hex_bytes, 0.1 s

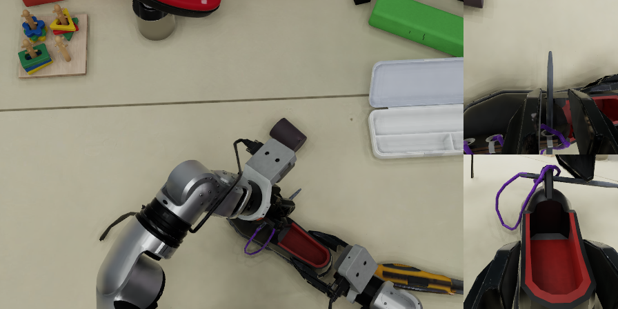R 115 895 187, -79 18 58, 59 0 81, 49. L 81 856 249, 57 80 16, 68 -36 -64, 22. Camera 930, 0 93 36, 100 0 0

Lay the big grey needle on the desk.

800800800800800800EB88028077FF800800800FFF
